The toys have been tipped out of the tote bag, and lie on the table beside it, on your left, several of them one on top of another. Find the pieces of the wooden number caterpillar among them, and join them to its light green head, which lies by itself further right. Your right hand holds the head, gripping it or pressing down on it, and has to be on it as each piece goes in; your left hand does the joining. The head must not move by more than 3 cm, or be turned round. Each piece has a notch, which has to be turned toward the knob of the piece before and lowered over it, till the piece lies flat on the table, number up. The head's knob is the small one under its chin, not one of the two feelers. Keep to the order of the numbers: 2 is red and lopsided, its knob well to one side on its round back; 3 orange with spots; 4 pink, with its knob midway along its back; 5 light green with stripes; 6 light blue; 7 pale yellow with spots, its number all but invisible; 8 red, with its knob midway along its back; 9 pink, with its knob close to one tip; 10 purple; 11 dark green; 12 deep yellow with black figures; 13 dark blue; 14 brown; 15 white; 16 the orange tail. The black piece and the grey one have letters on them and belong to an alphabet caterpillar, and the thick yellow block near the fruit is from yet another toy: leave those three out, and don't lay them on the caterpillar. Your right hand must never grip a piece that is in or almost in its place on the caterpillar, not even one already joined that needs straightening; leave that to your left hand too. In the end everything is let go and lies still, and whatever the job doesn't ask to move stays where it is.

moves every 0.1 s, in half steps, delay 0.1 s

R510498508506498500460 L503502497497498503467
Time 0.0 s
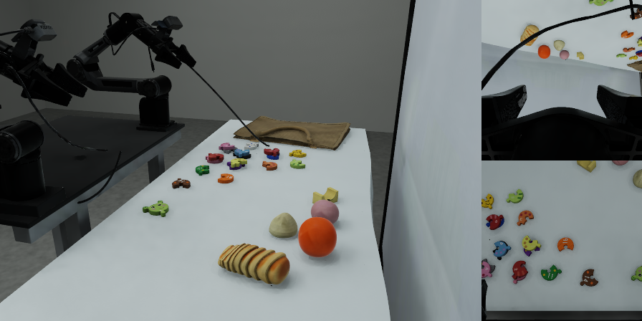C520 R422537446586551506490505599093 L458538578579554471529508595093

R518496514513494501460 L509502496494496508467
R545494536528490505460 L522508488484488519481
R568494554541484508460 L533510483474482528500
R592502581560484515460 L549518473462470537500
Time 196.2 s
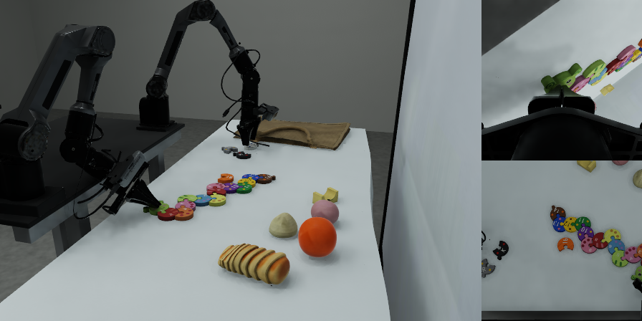C520 R450609473579561502542444572000 L507607596499600500533500594062

R494508500
R494508500
R493508498
R494508500
R494508500
R494508500
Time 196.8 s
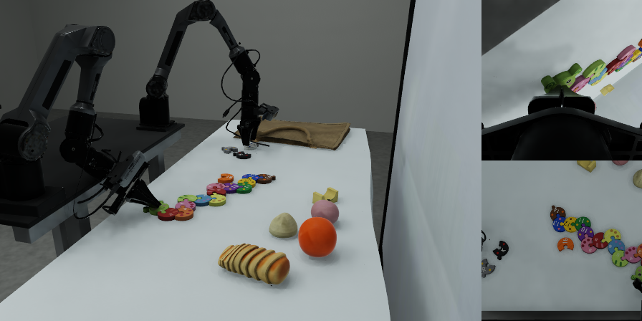C520 R450609473579561502542444572000 L507607596499600500533500594062

R494508500
R494508500
R493508498
R494508500 L502508501
R494508500 L503516503
R493508498 L502522501
R493508498 L501522502
R494508500 L500518500
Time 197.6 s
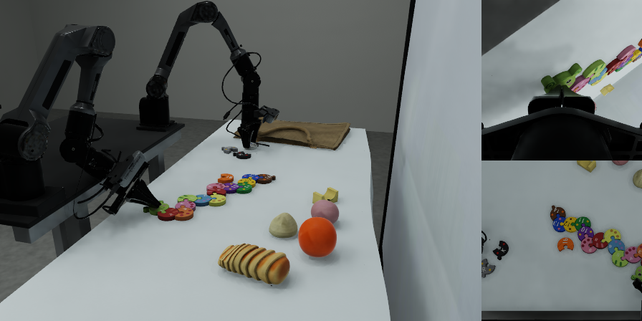C520 R450609473579561502542444572000 L508610596499600500533500594062

R494508500 L500512500
R494508500 L500506500502500499460
R494508500 L498504501502500499460
R494508500 L498502501500500500460
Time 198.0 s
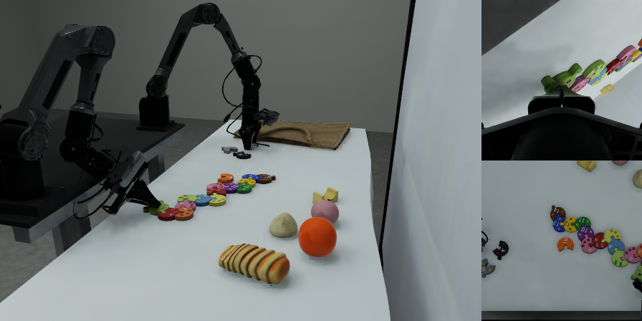C520 R450609473579561502542444572000 L508611596500600500533500594049

R494508500 L496502501500500500460
R494508500 L496502501500500500460
R494508500 L494484502
R493508498 L494466500
R494508500 L496454486501498502490
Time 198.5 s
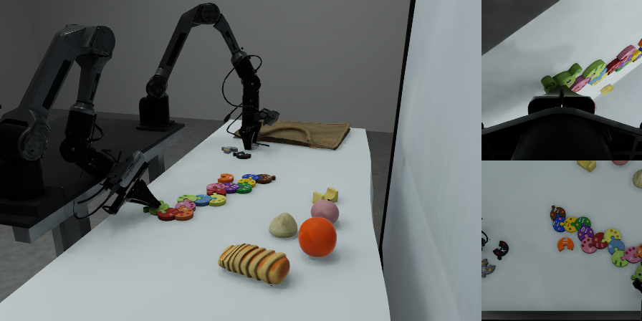C520 R450609473579561502542444572000 L509609596502600500533499594049

R494508500 L497450474499496504490
R494508500 L502464444499488504490
R493508498 L514476420499484502490
R494508500 L524484386498476501490
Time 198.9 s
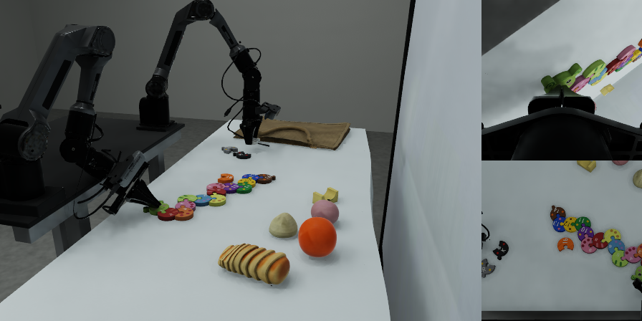C520 R450609473579561502542444572000 L510605589501600500528500596049

R494508500 L528488364499474502490
R493508498 L528494348499470502490
R494508500 L527496342499468504490
R494508500 L527494342499468504490
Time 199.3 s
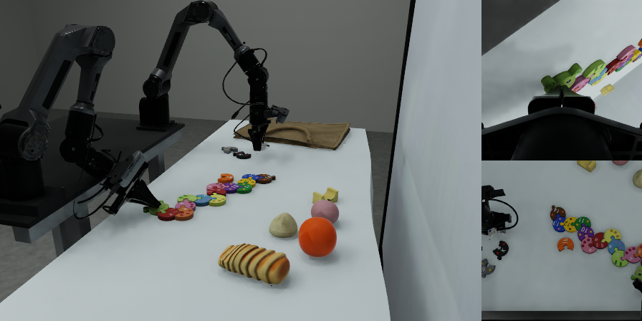C520 R450609473579561502542444572000 L516604565502600500515500599049

R493508498 L527494342499468504490
R494508500 L525492353499470504490
R494508500 L522492362499470504490
R494508500 L516492386502472506490
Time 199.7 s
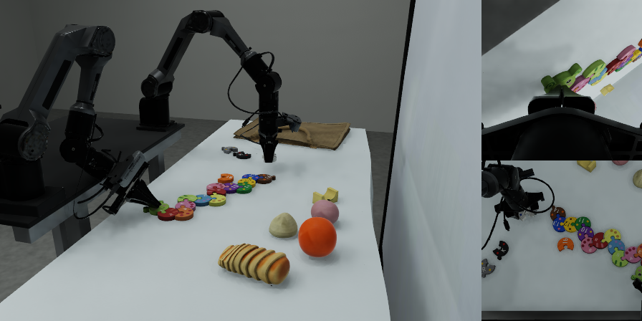C520 R450609473579561502542444572000 L522604540502600499499501600049

R493508498 L510494406502476506490
R494508500 L502498437502482506490
R494508500 L499502459501488504490
R494508500 L496508476501492504490
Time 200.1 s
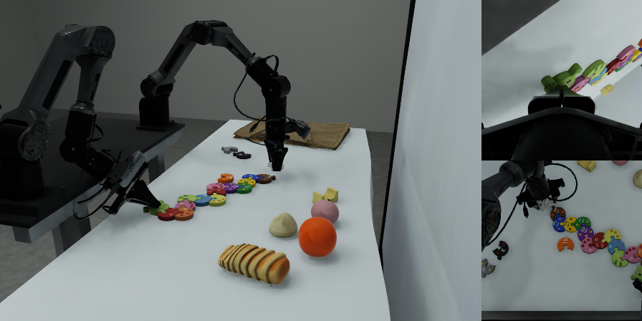C520 R450609473579561502542444572000 L525605527501600500488500599049

R494508500 L496514485
R494508500 L493512489
R494508500 L493508489
R493508498 L496502491
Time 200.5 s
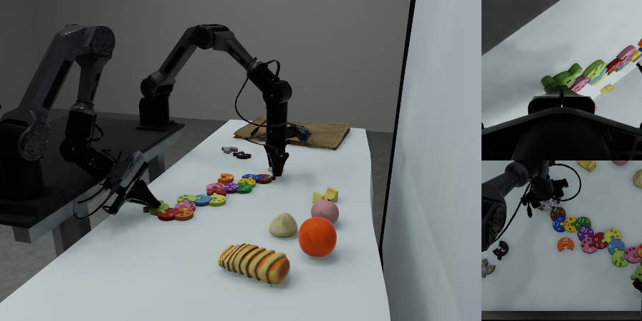C520 R450609473579561502542444572000 L524608526500600501486499599049

R494508500 L496496493
R494508500 L498494492
R494508500 L496494493
R493508498 L496494493
R494508500 L496494493
R494508500 L497494495
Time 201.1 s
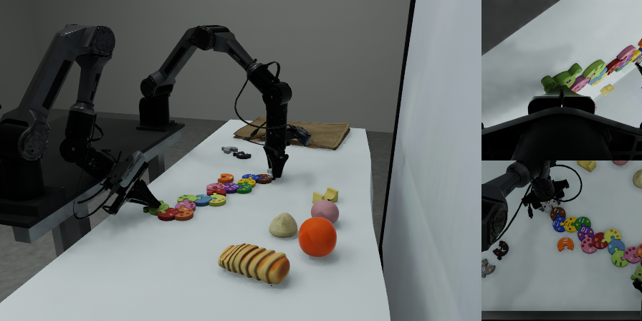C520 R450609473579561502542444572000 L524608526500600501486499599049

R494508500 L499494496
R494508500 L498496499
R494508500
R494508500
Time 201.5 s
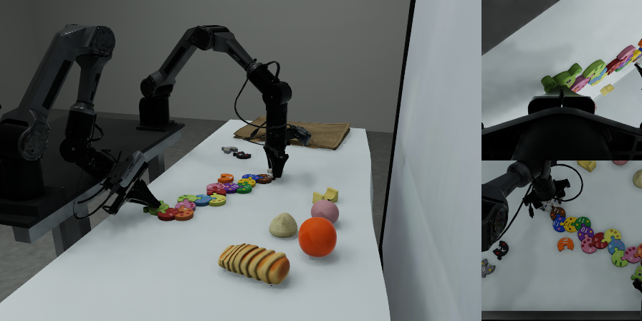C520 R450609473579561502542444572000 L524608525500600500486500599049

R494508500
R494508500
R494508500
R494508500 L499498498
R494508500 L497500497500502500490
R494508500 L497502497
R493508498 L499504498
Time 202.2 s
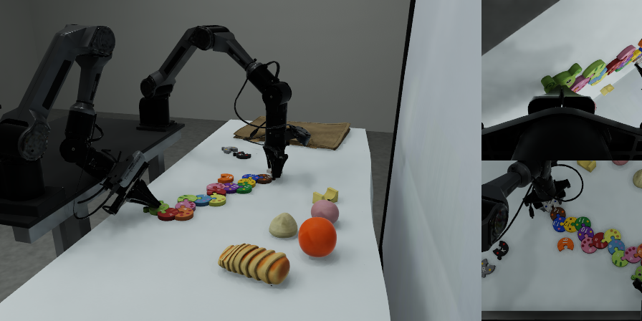C520 R450609473579561502542444572000 L524608525500600500486499599049

R494508500 L500506500
R494508500 L501508502
R493508498 L500508500
R494508500 L500510500
R494508500 L501510502
R494508500 L501510502
R494508500 L502512499
R494508500 L502512499
R493508498 L504512499
R494508500 L506512498
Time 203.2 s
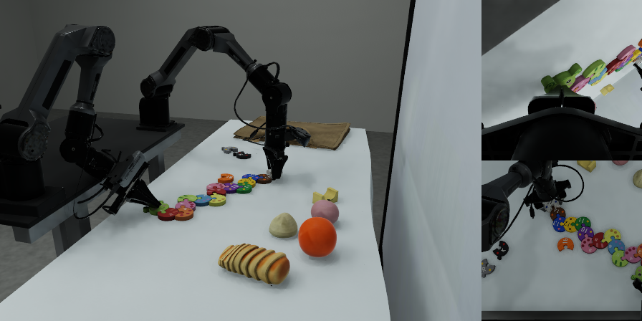C520 R450609473579561502542444572000 L524609525500600501486499599049

R494508500 L504510499
R493508498 L502510499
R493508498 L502508501
R494508500 L501506502
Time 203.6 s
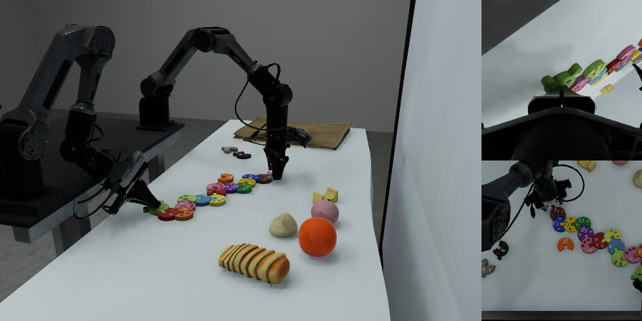C520 R450609473579561502542444572000 L524609524500600500486500599049

R494508500 L500506500
R494508500 L501506502
R494508500 L501506502
R494508500 L501504502
R493508498
R494508500
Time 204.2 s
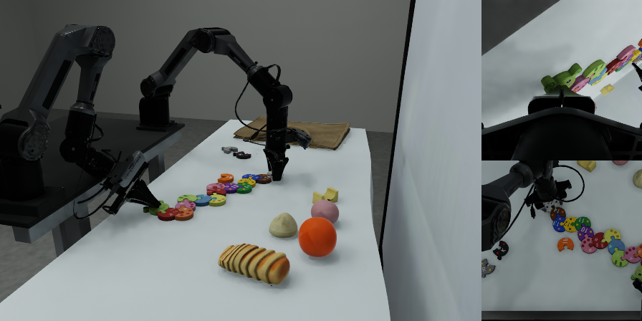C520 R450609474579561502542444572000 L524610525499600501486499599049

R494508500
R494508500
R493508498
R493508498 L500504500
R494508500 L500510500
R493508498 L500510500
R493508498 L502508499
R494508500 L502506499499500498514
R494508500 L502502499499500498508
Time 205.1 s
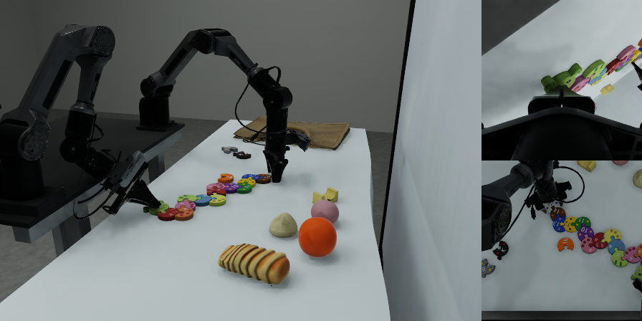C520 R450609473579561502542444572000 L524611525499600501486499599050

R494508500 L502502499499500498505
R493508498
R494508500
R494508500
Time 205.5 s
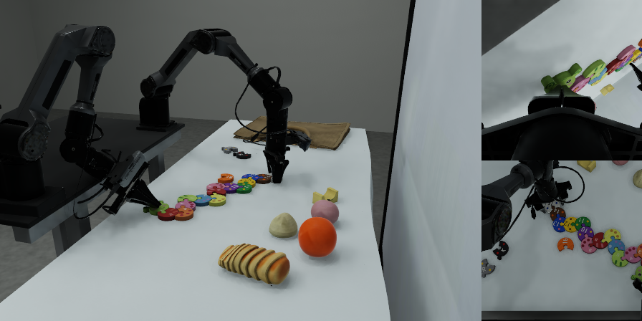C520 R450609474579561502542444572000 L524611524499600501486499599056

R493508498
R493508498 L499486502
R494508500 L498468501
R493508498 L486458502500506500500
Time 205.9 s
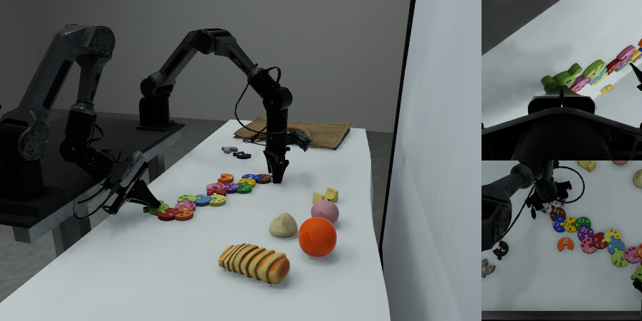C520 R450609474579561502542444572000 L524610524500600500486500599056

R494508500 L475450500500512500500
R494508500 L438464500500526500506
R493508498 L406480498502538499506
R493508498 L377494497502548499500
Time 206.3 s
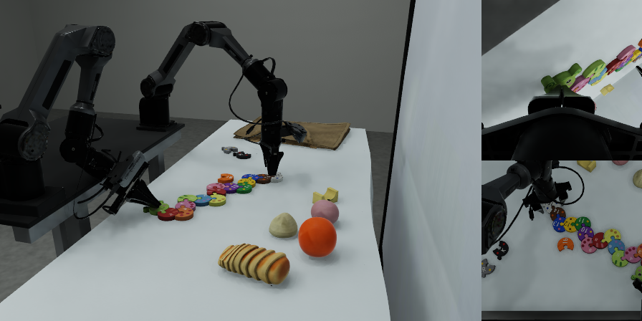C520 R450609474579561502542444572000 L516605525499600501497499600062

R494508500 L366498492499554498500
R494508500 L378494493499552496500
R493508498 L397492492497548497500
R493508498 L430490494497534497500
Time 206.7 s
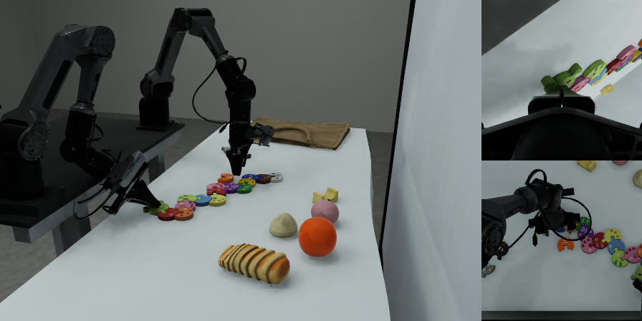C520 R450609474579561502542444572000 L495605525498600502525499597062

R493508498 L455490493497524497500
R494508500 L479500491497512497500
R493508498 L493508487498506499500
R493508498 L499512488
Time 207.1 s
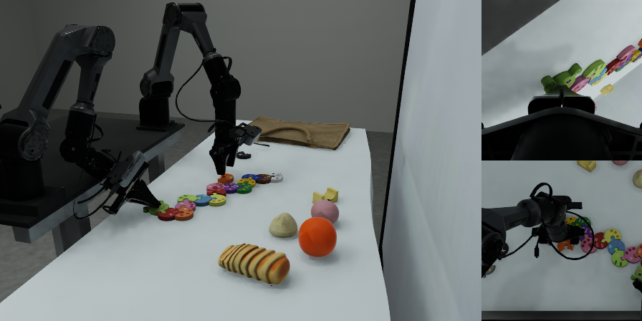C520 R450609474579561502542444572000 L489605524500600500533500594062

R494508500 L498514492
R493508498 L498510492
R493508498 L500504494
R493508498 L500502494
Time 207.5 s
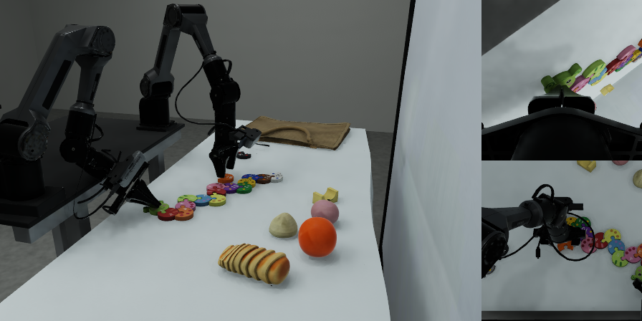C520 R450609474579561502542444572000 L489607524500600500534500594062

R494508500 L500500494
R493508498 L500500494
R493508498 L500500494
R494508500 L500500494
R493508498 L501498496
R494508500
R494508500
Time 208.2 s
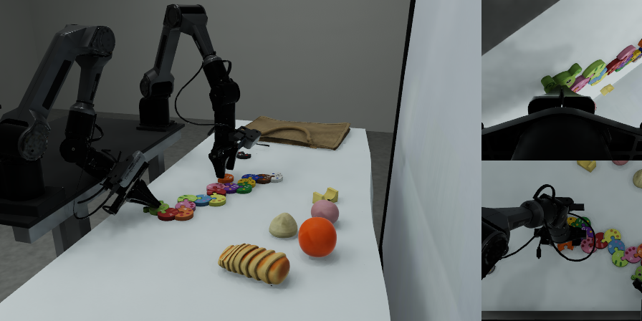C520 R450609474579561502542444572000 L489607523500600500535500594062

R493508498
R493508498
R493508498
R493508498 L501508498
R493508498 L501516496
R494508500 L501522498
R493508498 L500524500
R493508498 L500520500
R494508500 L500516500
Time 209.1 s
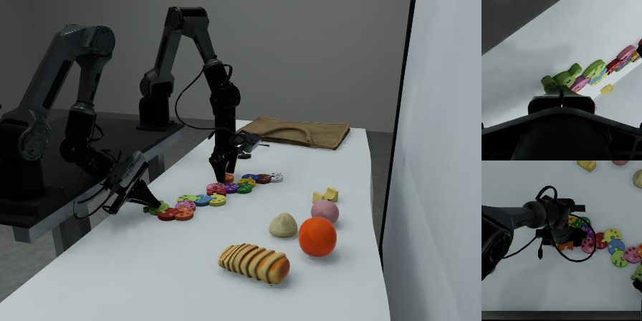C520 R450609474579561502542444572000 L489610523500600500535500594062

R493508498 L501510502502500499460
R493508498 L499506502502500499460
R494508500 L501502502500500500460
R493508498 L501502502500500500460
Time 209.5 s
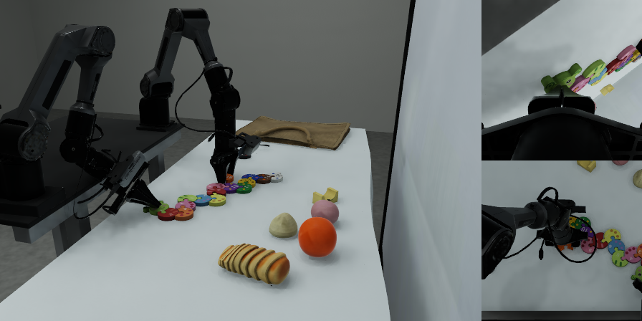C520 R450609474579561502542444572000 L489611523500600500535500594049

R493508498 L501502502500500500460
R494508500 L499484502
R494508500 L499468504
R493508498 L508456508502488499490
R493508498 L518450512502478501490
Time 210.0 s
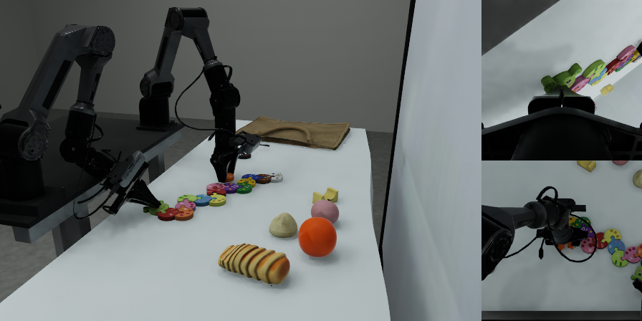C520 R450609474579561502542444572000 L490608522501600499535500594049

R493508498 L544462519501450504490
R494508500 L567474526501428502490
R493508498 L597484532501404502490
R493508498 L614494538501392504490
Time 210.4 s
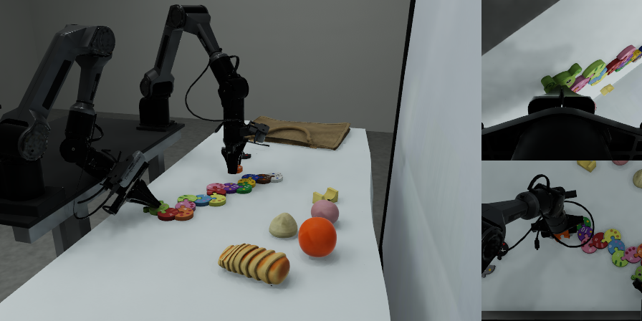C520 R450609474579561502542444572000 L500603524502600499502501600049

R493508498 L615498542502388506490
R494508500 L610496541500386506490
R494508500 L590496536500400506490
R493508498 L572496531500412506490
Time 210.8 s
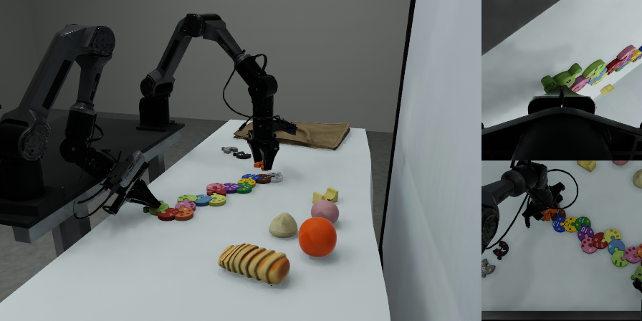C520 R450609474579561502542444572000 L520604530502600499444502583049

R493508498 L545502523502438506490
R494508500 L527506516502456506490
R493508498 L513514511502476506490
R493508498 L507518511501486504490
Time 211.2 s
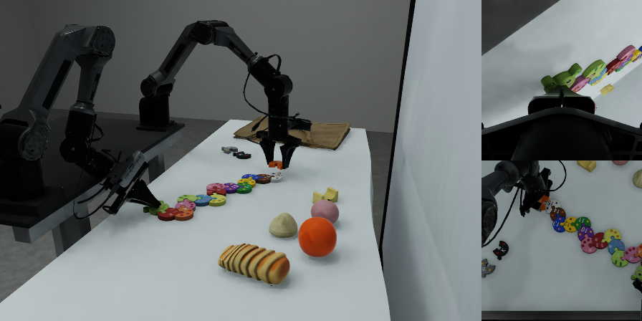C520 R450609474579561502542444572000 L527605532501600500423501564049

R493508498 L503516512501492504490
R493508498 L503514510
R494508500 L503506505
R494508500 L503500503
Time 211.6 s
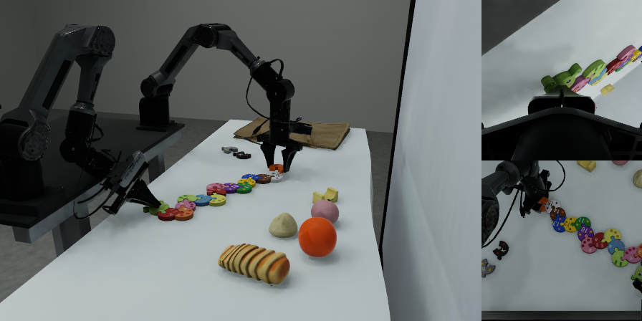C520 R450609474579561502542444572000 L527608533500600501422499563049

R494508500 L501498504
R493508498 L501498504
R493508498 L501498504
R493508498 L502498506
R494508500 L501498504
R494508500
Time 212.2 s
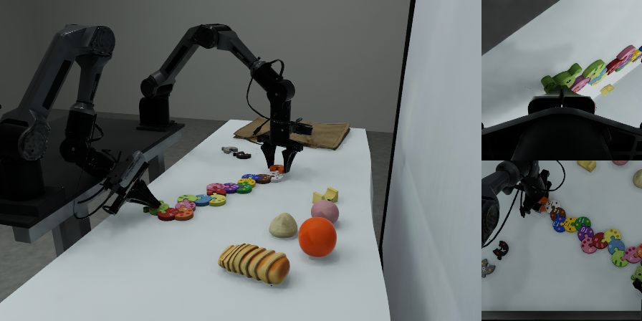C520 R450609474579561502542444572000 L527608533500600500422500562049

R493508498
R493508498
R493508498
R494508500
R493508498
R493508498 L501500502500502500490
R494508500 L503500503500504500490
R494508500 L503502503
R494508500 L503506503
R493508498 L501508502
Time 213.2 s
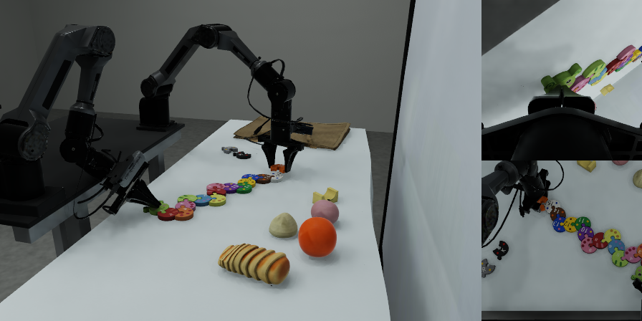C520 R450609474579561502542444572000 L528607533500600500421500562049

R493508498 L500510500
R494508500 L500510500
R494508500 L500510500
R493508498 L502508499
